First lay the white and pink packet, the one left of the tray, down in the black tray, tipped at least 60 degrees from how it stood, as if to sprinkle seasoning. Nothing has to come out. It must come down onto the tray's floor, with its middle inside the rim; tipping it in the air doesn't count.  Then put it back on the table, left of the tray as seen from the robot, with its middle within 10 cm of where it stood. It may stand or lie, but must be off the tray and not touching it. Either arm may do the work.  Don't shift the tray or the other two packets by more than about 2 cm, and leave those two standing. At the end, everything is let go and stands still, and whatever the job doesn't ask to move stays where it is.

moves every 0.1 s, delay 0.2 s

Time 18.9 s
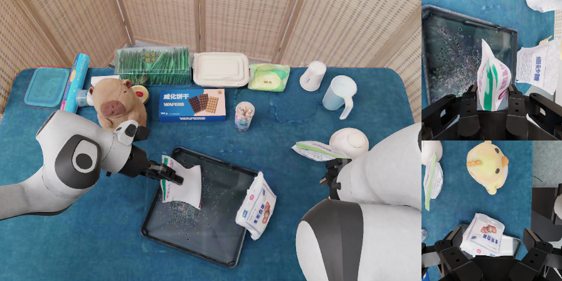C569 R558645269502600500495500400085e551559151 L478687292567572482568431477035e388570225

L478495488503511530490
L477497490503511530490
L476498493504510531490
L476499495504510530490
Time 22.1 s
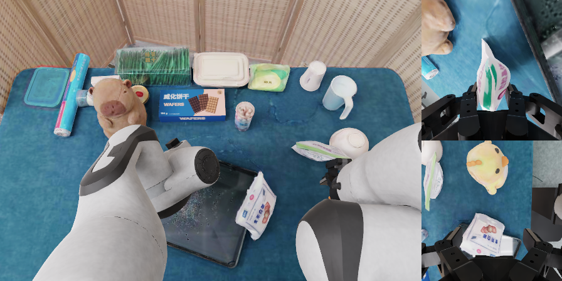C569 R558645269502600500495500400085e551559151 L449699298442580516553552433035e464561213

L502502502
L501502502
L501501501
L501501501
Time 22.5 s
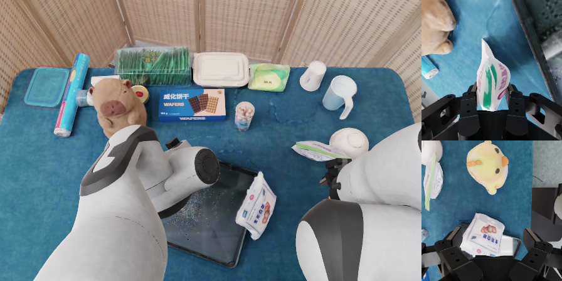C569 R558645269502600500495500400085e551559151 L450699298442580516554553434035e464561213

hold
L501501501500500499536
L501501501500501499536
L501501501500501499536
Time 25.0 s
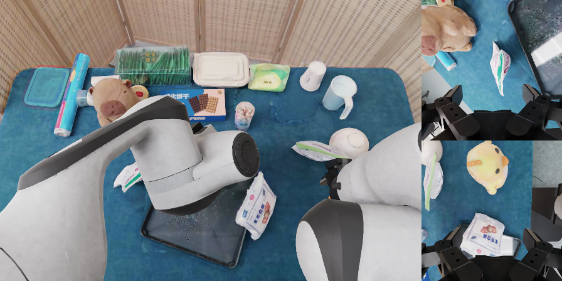C569 R558645269502600500495500400085e551559151 L465670296443581517555553436085e437553209

L499498494
L499499495
L499499497
hold
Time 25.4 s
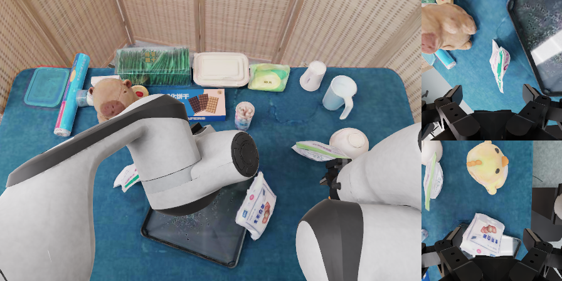C569 R558645269502600500495500400085e551559151 L465669294442580517554553435085e434553210

hold
hold
hold
hold
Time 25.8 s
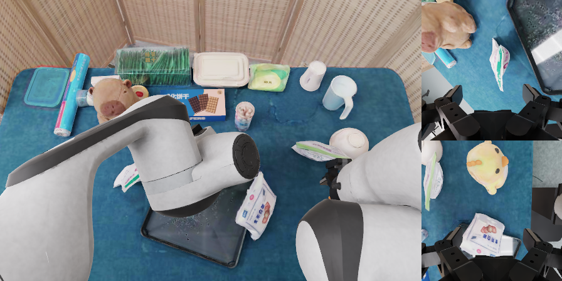C569 R558645269502600500495500400085e551559151 L464669294442580517554553435085e433553210

hold
hold
hold
hold
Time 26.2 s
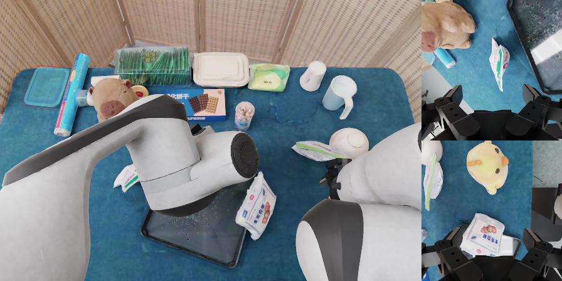C569 R558645269502600500495500400085e551559151 L464669294443580517555553435085e432553210

hold
hold
hold
hold
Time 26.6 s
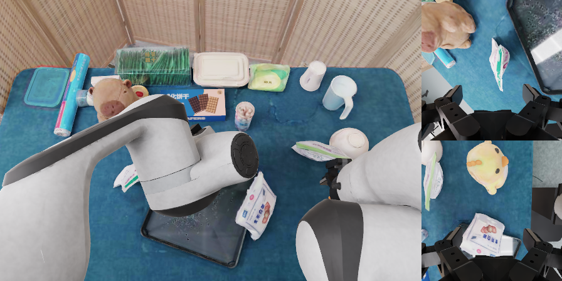C569 R558645269502600500495500400085e551559151 L464669294443580517555553435085e432553210

hold
hold
hold
hold
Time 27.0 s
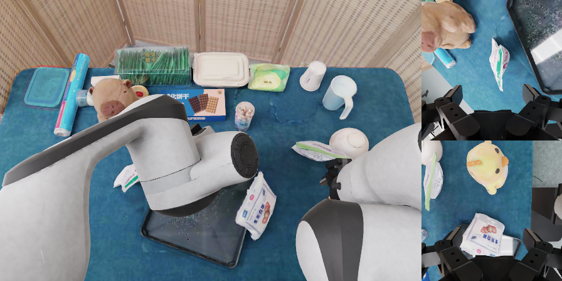C569 R558645269502600500495500400085e551559151 L464669294443580517555553435085e432553210

hold
hold
hold
hold
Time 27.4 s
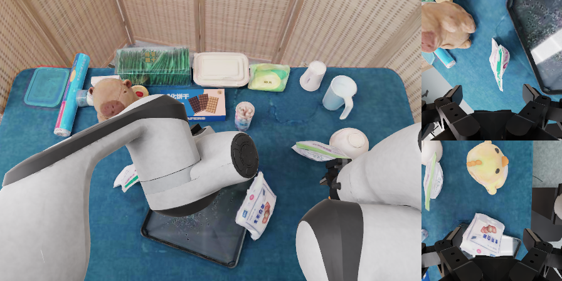C569 R558645269502600500495500400085e551559151 L464669294443580517555553435085e432553210

done
